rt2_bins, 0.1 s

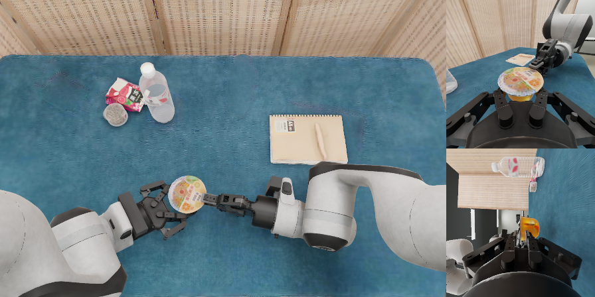R 421 46 96, 10 99 0, 0 0 -100, 20. L 424 106 73, 58 -74 -34, -79 -61 0, 61. Camera 256 -5 858, 37 4 -93, 12 -99 0

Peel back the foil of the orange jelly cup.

0 128 128 128 128 128 128 254 128 128 128 128 128 128 191
